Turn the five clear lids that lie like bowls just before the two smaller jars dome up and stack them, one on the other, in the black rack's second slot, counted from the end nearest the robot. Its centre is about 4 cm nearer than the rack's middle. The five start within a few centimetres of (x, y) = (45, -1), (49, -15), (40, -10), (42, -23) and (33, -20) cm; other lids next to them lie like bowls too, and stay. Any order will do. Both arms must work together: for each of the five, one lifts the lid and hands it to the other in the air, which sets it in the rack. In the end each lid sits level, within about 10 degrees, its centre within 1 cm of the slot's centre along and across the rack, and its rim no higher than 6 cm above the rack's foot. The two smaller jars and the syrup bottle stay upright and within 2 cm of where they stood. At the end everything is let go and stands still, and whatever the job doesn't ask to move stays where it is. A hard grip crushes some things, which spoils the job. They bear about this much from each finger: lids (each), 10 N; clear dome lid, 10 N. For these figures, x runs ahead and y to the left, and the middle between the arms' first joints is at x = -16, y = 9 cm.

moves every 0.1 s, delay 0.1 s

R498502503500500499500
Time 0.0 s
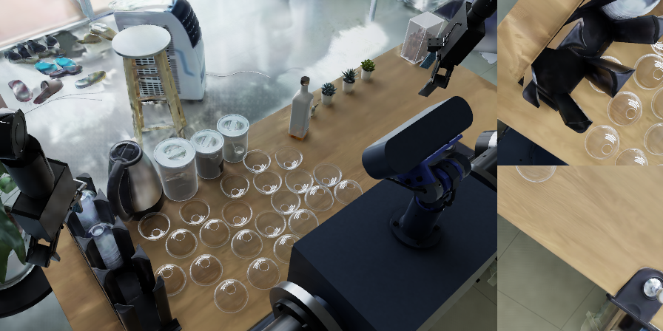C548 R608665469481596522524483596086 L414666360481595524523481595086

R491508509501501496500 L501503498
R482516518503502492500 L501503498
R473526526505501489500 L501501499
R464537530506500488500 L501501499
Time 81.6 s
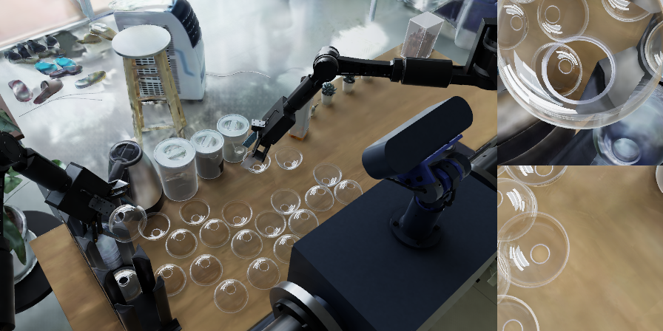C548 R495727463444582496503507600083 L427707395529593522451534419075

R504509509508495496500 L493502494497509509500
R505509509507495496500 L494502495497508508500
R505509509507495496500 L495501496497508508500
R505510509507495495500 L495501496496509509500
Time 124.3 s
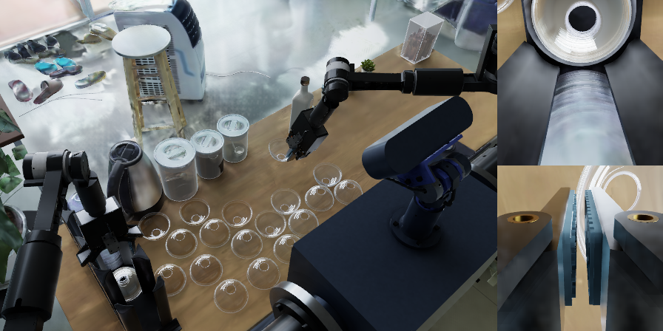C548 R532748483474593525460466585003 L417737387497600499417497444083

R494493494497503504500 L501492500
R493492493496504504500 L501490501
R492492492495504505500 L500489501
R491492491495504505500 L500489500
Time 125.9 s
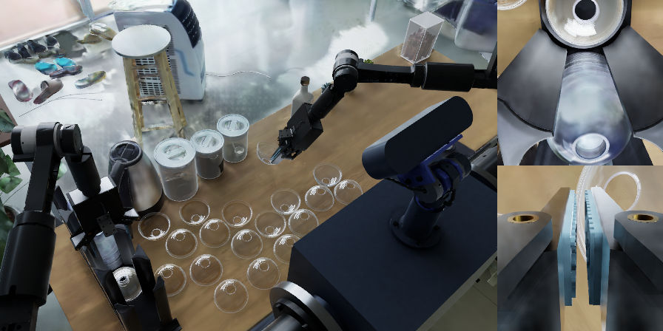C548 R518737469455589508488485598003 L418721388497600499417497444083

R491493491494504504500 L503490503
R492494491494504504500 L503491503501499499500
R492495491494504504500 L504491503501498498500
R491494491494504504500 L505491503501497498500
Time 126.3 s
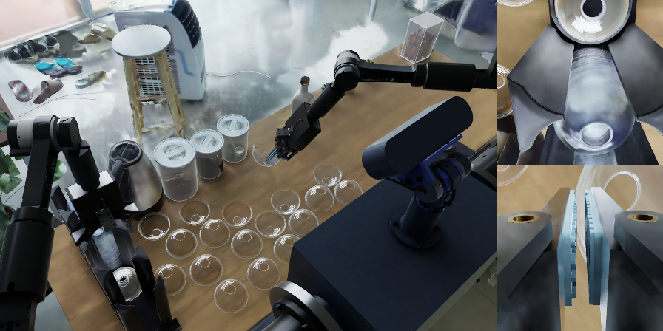C548 R514734465450586503495494600003 L420717389499600501418500442083

R491494490493504504500 L505491504502497498500
R492495491494503503500 L504492504502498498500
R492495491494504503500 L505492504502497497500
R491494491493504504500 L506493505502495496500
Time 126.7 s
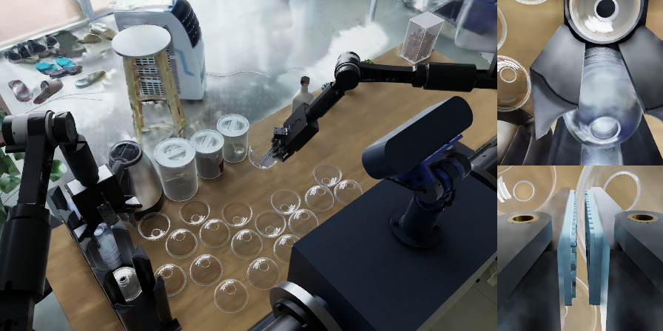C548 R511731461445584498501503600003 L422713390503600503421504439083

R491494491493503504500 L506493505502495496500
R492494491493504503500 L507494506503495495500
R492495490493504503500 L507495506503494494500
R491495490493503503500 L507495506503493494500
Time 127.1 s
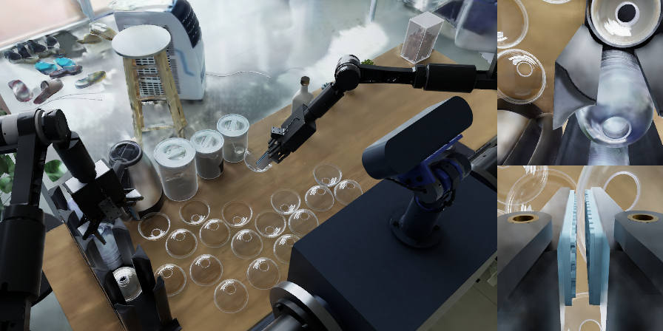C548 R507729457440580492505513599003 L425711392510599507427512433083

R491495491493503503500 L507495506503494494500
R491495491493504503500 L507496506503494494500
R491495491493504503500 L508497507503492493500
R492494491493503502500 L508497507503492493500
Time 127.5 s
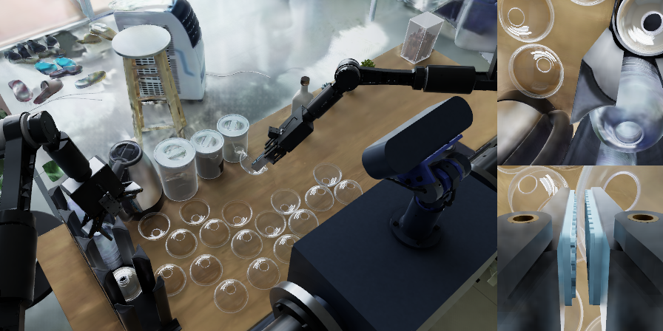C548 R503726453436576488510524597003 L428709395518597513436522426083

R492494490493503502500 L508498507503493493500
R491495490493503503500 L508499507503493492500
R491495490493503503500 L508499507503493492500
R491495490492503502500 L509499507502493492500
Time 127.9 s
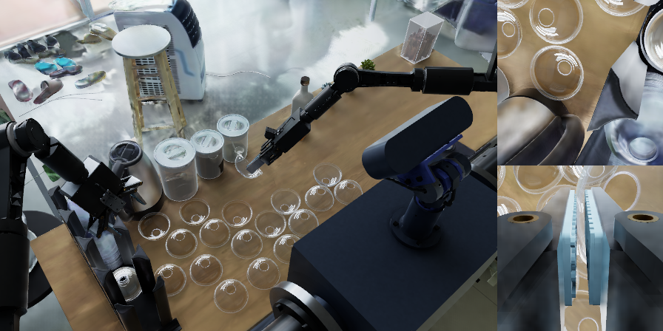C548 R499724449433572483513534593003 L432708398527594520448532421083

R491495491492503502500 L509500507502493492500
R491495491492503502500 L509500507502493492500
R491495490492503502500 L507500506501493492500
R491494490492503503500 L509500506501493492500
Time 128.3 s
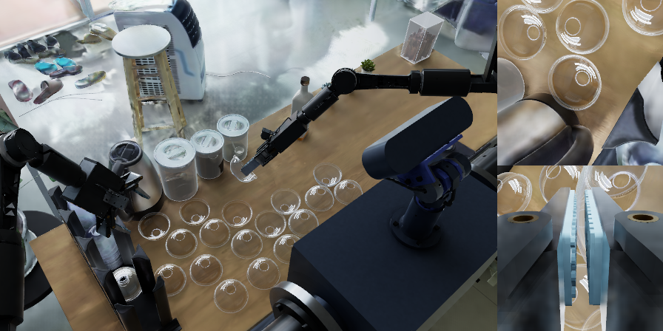C548 R496722445430568478516545588003 L436708401536590525460539417083

R491495490493503503500 L509500507502493492500
R491495491493503502500 L508500507502493492500
R491494490492502501500 L508501507501493491500
R491494490492502501500 L509501506501494491500
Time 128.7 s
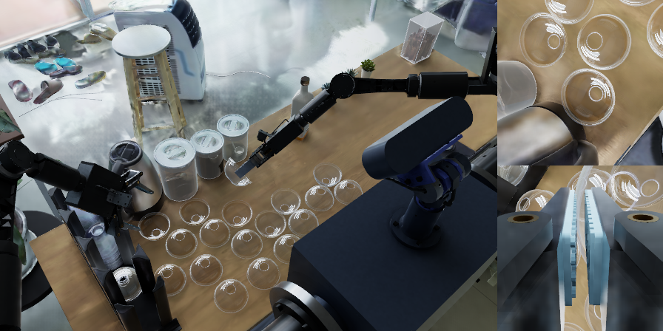C548 R492719441427563473517555581003 L439708404544584531474545414083

R491495491492502502500 L509501506501494491500
R491495491492502502500 L508501506500494491500
R491495491492503501500 L509501506500494492500
R491494490492502501500 L509501506500494491500
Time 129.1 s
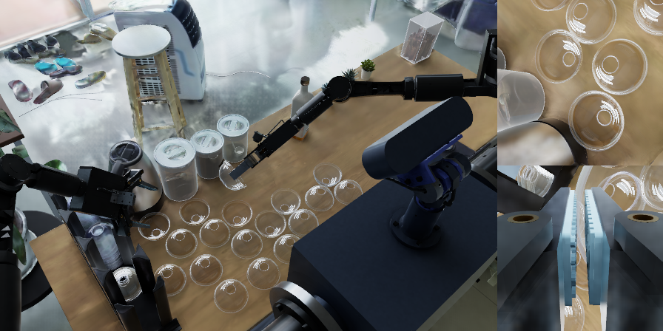C548 R488717437424557469519565574003 L442708407551578536488548413083

R491494490492502502500 L509501506500494490500
R491494490491502502500 L509502506500494491500
R491495491491502501500 L509501506500494491500
R491495491492501501500 L508501505500495491500
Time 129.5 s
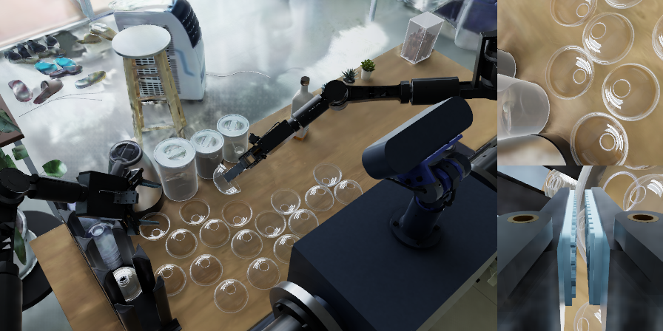C548 R484714434422551464519574564004 L446708409558571541503548413083

R492494491492501501500 L508501505500495491500
R491494490492502501500 L508501505500495490500
R491494490492501501500 L507501504499495490500
R491494491492501501500 L507502504499495490500
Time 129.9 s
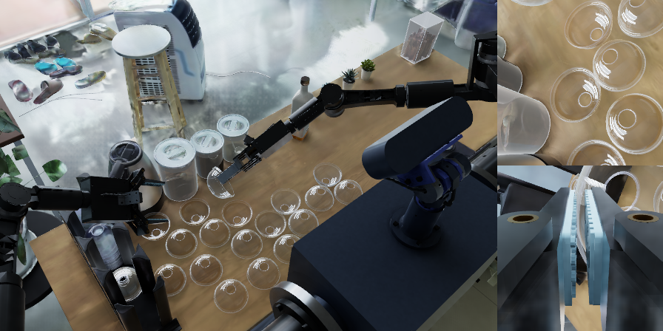C548 R480711430420545460519582555004 L450709411564562545516547413083

R491493491493501501500 L506501503499495490500
R491493490493501500500 L505501503499495490500
R491494491493501500500 L505501503499496490500
R491494491494501501500 L505501503499496490500
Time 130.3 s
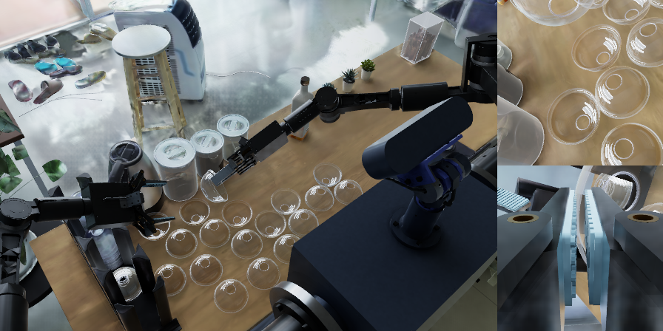C548 R476708425419540456519588544004 L452709412570552549530541414083

R492493491495500501500 L505500503499496489500
R493494493495500500500 L505500502499496490500
R493494493496500500500 L504501502498497490500
R493494493496500500500 L505501502498497489500
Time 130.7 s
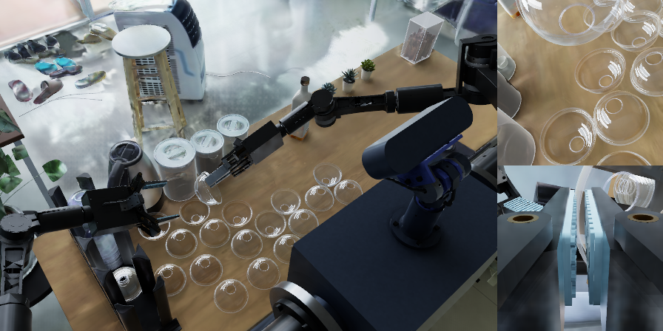C548 R473706423419537454518590539004 L454709413574543552539535415083

R494495494497500500500 L505501502499497490500
R495496495498501500500 L504500501498497490500
R495496495 L504500501498497489500
R496496497499500501500 L503500502499498490500
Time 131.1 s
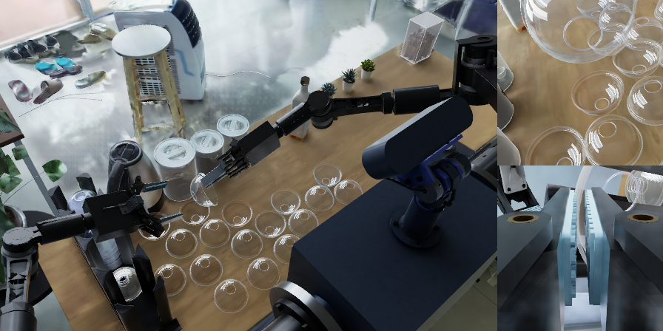C548 R471705421419535454519591536004 L455709414577532555548526416083

R496496497 L503501502498498490500
R496497497499500500500 L503500501498498489500
R497497497 L503500501498498490500
R498497497 L503500501498499491500
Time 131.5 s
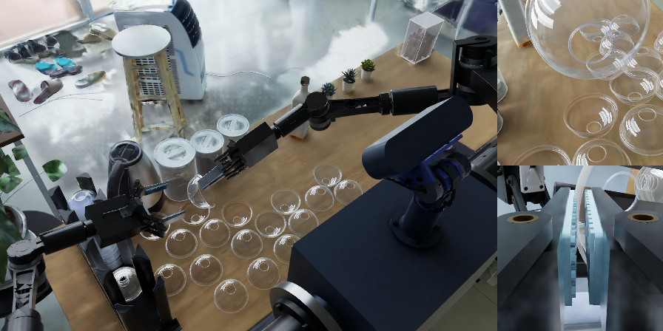C548 R470703419419534453518592534004 L456710415580522556554517417083

R497497497499500500500 L502500501499499491500
R497498498 L502501501499499492500
R498498498 L503501501499499493500
R498498498 L503500501499500494500
